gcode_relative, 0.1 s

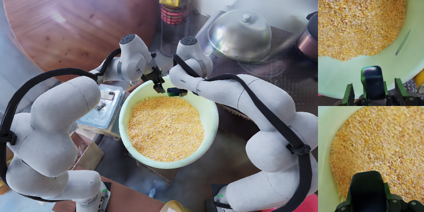R 505 -88 712, 0 0 -100, -99 -14 0, 45. L 494 12 765, 4 -40 -91, 100 10 0, 65. Camera -92 -3 1528, 52 3 -85, 4 -100 -1

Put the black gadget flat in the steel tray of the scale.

T1 G91 G1 X-1.4 Y3.1 Z0.1 A0.0 B0.0 C-0.8 S5.2
T2 G91 G1 X-0.8 Y-3.0 Z1.0 A0.0 B0.0 C0.0 S66.4
